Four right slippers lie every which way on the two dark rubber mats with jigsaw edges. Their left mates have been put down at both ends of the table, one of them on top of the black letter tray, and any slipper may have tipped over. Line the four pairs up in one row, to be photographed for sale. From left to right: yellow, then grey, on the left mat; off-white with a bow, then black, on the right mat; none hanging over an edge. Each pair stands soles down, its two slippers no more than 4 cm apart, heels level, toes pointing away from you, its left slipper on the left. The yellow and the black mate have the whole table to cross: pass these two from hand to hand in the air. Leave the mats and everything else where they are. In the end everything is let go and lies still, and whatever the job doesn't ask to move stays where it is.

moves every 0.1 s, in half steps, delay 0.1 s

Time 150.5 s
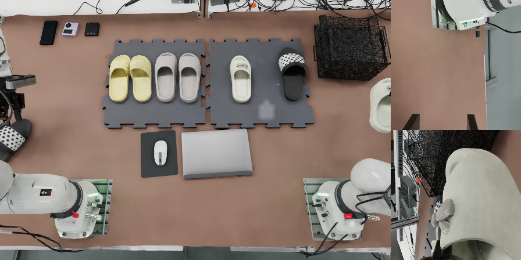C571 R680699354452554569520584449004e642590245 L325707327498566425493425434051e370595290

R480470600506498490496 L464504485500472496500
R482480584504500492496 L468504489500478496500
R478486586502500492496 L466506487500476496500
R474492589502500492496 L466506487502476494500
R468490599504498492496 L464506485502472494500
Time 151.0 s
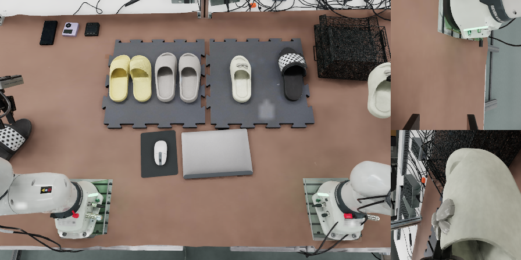C571 R676694367452554569526584452004e643590248 L319708324511567427503426433051e367596293

R474494583502498494496 L468504487502478494500
R468496583504498494496 L466506487500478494500
R464498585504500494496 L466506487502478494500
R454496593506498494496 L462508487502474494500
R460498577504498492496 L468508489502480494500
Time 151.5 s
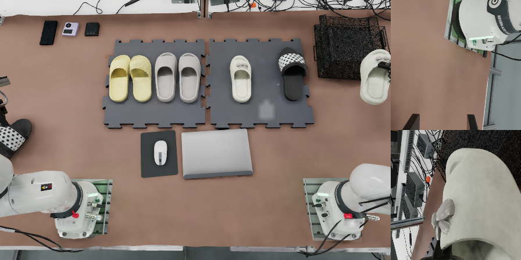C571 R670691380451555568530584454004e645589254 L313710321525568431513427433051e363598295

R456500577506498492496 L466508487502478494500
R452500577506498492496 L466508487502478492500
R442498581508498494496 L462510485502474492500
R453500569506498494496 L466508487502480492500
R449502567508498494496 L464510485502480492500
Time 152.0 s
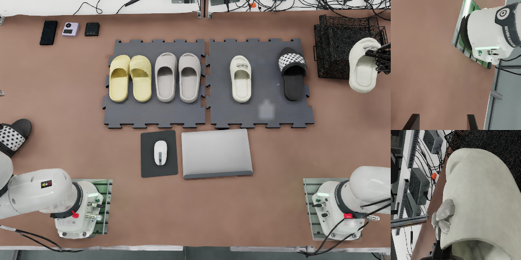C571 R660690392449554567533584457004e645588261 L307712319539568438523428435051e358601298

R443502569508498494496 L464510485502478492500
R435502573508498494496 L462512485504476492500
R445504561506498492496 L466510487504480494500
R439504559506498494496 L464510485504480494500
R435504559508498494496 L464510485504478492500
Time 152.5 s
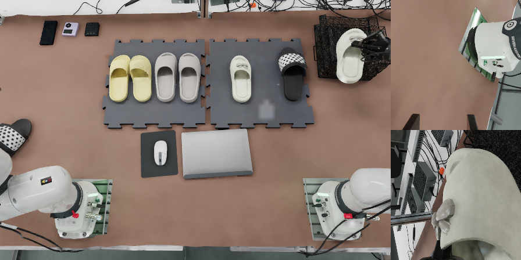C571 R648689401448554566535584460004e645589267 L302714317550568446532428439051e352604300

R425504560508498494496 L462512485504474492500
R439506551506498494496 L466510485504480494500
R433506551506498496496 L464514483504480494500
R429506551506498496496 L466514485504478494500
R421506552508498496496 L464516483504476492500
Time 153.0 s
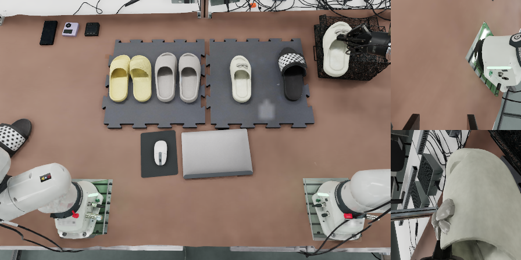C571 R636689409445552565537585463004e644589273 L296717315560568457540428443051e346608302

R435508543506500496496 L468512485504480494500
R429510541506500496496 L466514483504478494500
R425510538506500496496 L466516485504476494500
R415510540506498496496 L464516483504474494500
R429510535506500496496 L468514483502480494500
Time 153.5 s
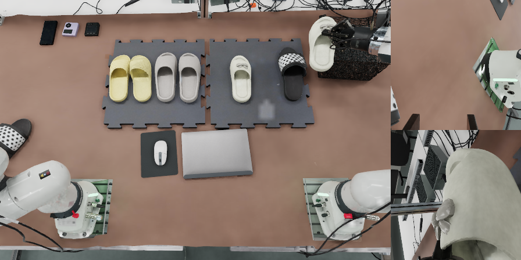C571 R622689415443551565537586465004e642590278 L291720313568566470547428448051e339612302

R425510532504500496496 L468516483502478496500
R421512530504500498496 L468518485502476496500
R411512530506500498496 L466520485504472494500
R427512525 L472514485502476496500
R424514520504500496496 L472518485500474496500
